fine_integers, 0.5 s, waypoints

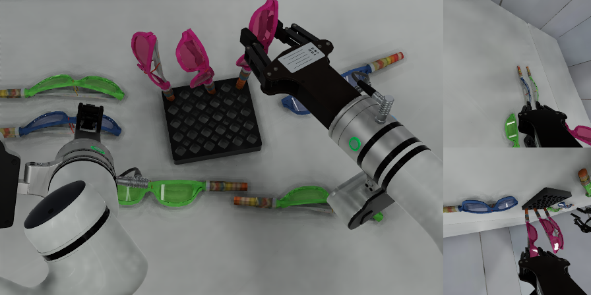R 532 -42 142, 87 48 -13, -46 87 18, 30. L 481 168 58, 64 9 -76, 75 -29 60, 19. Camera 105 61 788, 42 -6 -91, -13 -99 0
53155,-4203,14233,-2837,17068,5106,2986,48130,16799,5841,21136,16217,8534,1861

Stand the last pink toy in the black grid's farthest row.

52800,-1734,13512,-4092,17567,3511,1872,48128,16809,5839,21150,16203,8555,1756
